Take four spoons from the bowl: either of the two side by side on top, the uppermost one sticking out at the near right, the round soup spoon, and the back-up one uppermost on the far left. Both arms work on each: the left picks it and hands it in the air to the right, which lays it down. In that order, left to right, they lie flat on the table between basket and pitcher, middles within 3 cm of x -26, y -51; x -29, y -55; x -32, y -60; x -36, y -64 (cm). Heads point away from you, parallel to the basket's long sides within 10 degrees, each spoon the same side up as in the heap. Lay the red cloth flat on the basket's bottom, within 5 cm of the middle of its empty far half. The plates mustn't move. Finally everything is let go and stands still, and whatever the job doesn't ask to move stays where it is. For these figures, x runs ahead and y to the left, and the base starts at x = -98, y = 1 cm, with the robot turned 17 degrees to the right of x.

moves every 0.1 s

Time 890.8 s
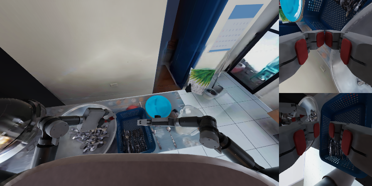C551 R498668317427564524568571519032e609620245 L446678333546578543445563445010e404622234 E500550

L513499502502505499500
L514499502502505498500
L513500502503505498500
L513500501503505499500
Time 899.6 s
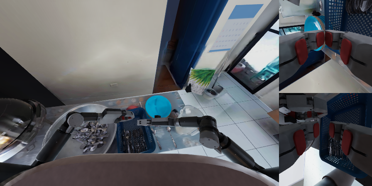C551 R498668317427564524568571519033e609620245 L484680336574561530439579491010e396621246 E500550

hold
hold
hold
R500500500500500500506
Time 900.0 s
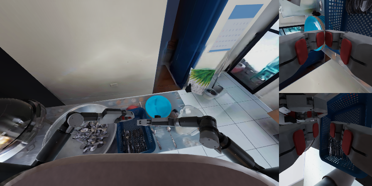C551 R498668317427564524568571519036e609620245 L484680336574561530439579491010e396621246 E500550

hold
hold
R500500500500500499505
hold
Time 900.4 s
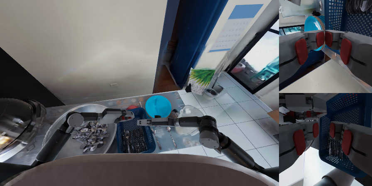C551 R499668317428565524569570518036e608620245 L484680336574561530439579491010e396621246 E500550

hold
hold
R500499500500500500505
hold
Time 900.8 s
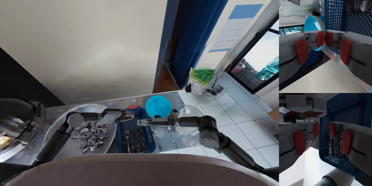C551 R499668317428564524569570518031e608620246 L484680336574561530439579491010e396621246 E500550

hold
R500500500500500500507
hold
hold
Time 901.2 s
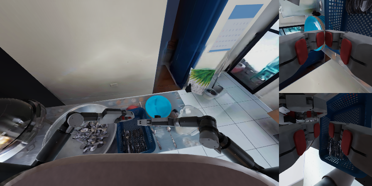C551 R499668317428564524569570518032e608620246 L484680336574561530439579491010e396621246 E500550

hold
hold
hold
hold
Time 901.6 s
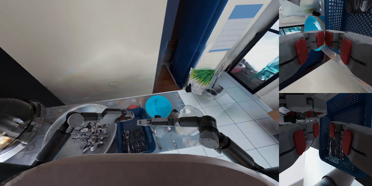C551 R499668317428564524569570518035e608620246 L484680336574561530439579491010e396621246 E500550

hold
hold
hold
hold
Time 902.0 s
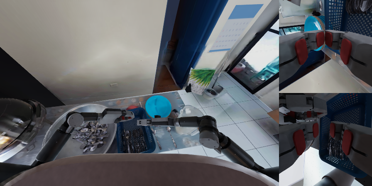C551 R498668317428564524569570518036e608620246 L484680336574561530439579491010e396621246 E500550

hold
hold
R500499500500500500507
hold
